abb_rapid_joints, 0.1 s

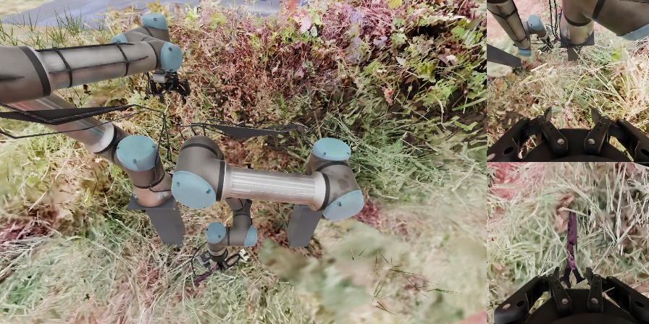R joints 179 -10 119 -200 -88 144, -139 83 281, -3 2 -100, 81 58 -2, 62. L joints 55 -118 131 -104 -90 -30, 311 254 860, 0 0 -100, 9 100 0, 87. Camera -554 -6 1437, 68 -3 -74, -2 -100 1
T_ROB_R: MoveAbsJ [179.4,-10.1,119.5,-200.3,-88.0,143.9], vmax, fine, tool0;
T_ROB_R: g_MoveTo 61.9;
T_ROB_L: MoveAbsJ [55.0,-117.5,131.1,-103.9,-89.9,-29.8], vmax, fine, tool0;
T_ROB_L: g_MoveTo 87.0;

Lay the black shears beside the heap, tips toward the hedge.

T_ROB_R: MoveAbsJ [179.6,-9.8,119.1,-200.2,-88.0,144.1], vmax, fine, tool0;
T_ROB_R: g_MoveTo 62.2;
T_ROB_L: g_MoveTo 86.7;
